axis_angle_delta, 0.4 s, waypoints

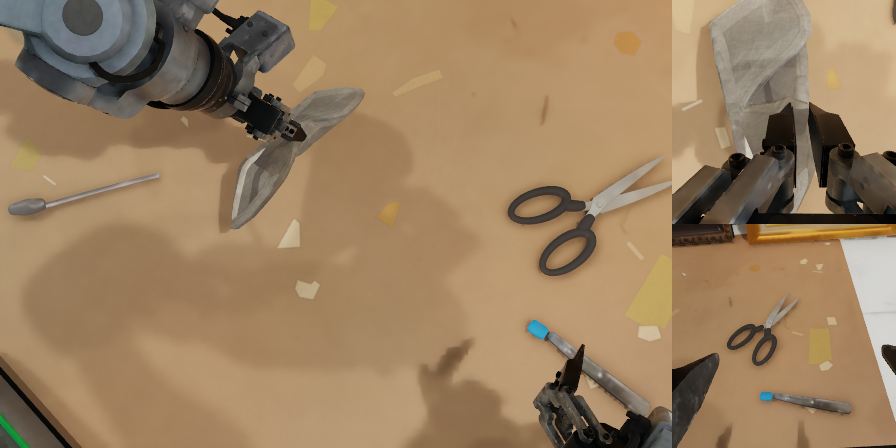R 427 -312 240, 78 26 -57, 29 -96 -3, 101. L 409 70 130, 36 -30 -88, 6 -94 34, 9. Camera 194 -197 960, 20 20 -96, 70 -71 0

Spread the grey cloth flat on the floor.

left position: 0.4 -3.7 -3.0; rotation: 0.71 0.04 -0.70 6.4; gripper: 0.0
